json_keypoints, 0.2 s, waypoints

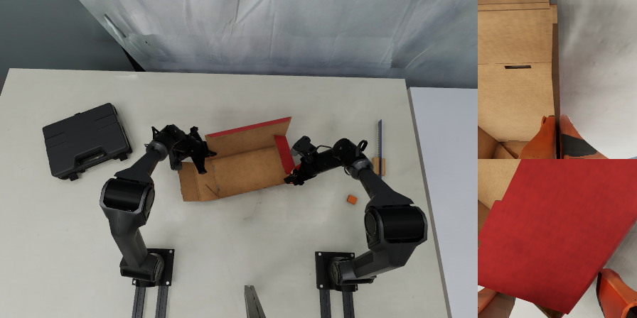R 298 -159 74, -7 50 -86, 66 -62 -42, 64. L 370 120 65, 12 -58 -81, 97 24 -3, 2. Camera 60 22 971, 31 0 -95, 2 -100 0
{"right": {"points": [306.5, -218.3, 178.0, 269.7, -132.5, 91.7, 325.4, -184.8, 56.8]}, "left": {"points": [354.7, 189.8, 161.9, 380.5, 123.2, 64.8, 358.8, 117.7, 65.4]}}

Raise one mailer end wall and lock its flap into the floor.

{"right": {"points": [294.4, -202.6, 181.3, 252.2, -125.1, 89.4, 315.7, -173.5, 59.1]}, "left": {"points": [353.0, 185.2, 161.2, 373.5, 116.5, 64.5, 354.1, 111.9, 65.6]}}
